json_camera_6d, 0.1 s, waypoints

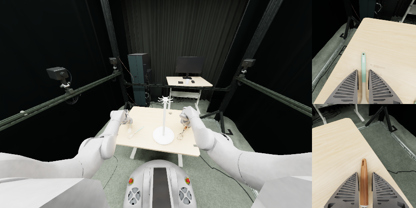R 331 237 936, 31 50 81, 80 32 -51, 38. L -291 206 971, -9 33 94, 99 -9 12, 29. Base. Camera 732, -1 -84 -54
{"right": {"position": [0.331, 0.237, 0.936], "rotation": [0.511, -0.805, 0.301, 0.801, 0.320, -0.505], "gripper": 0.038}, "left": {"position": [-0.291, 0.206, 0.971], "rotation": [-0.121, -0.939, 0.322, 0.989, -0.086, 0.122], "gripper": 0.029}, "base": [0.000, 0.000, 0.000]}

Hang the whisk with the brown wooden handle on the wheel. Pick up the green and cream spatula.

{"right": {"position": [0.331, 0.237, 0.936], "rotation": [0.513, -0.799, 0.314, 0.804, 0.320, -0.501], "gripper": 0.038}, "left": {"position": [-0.290, 0.211, 0.973], "rotation": [-0.118, -0.941, 0.316, 0.989, -0.084, 0.119], "gripper": 0.030}, "base": [0.000, 0.000, 0.000]}
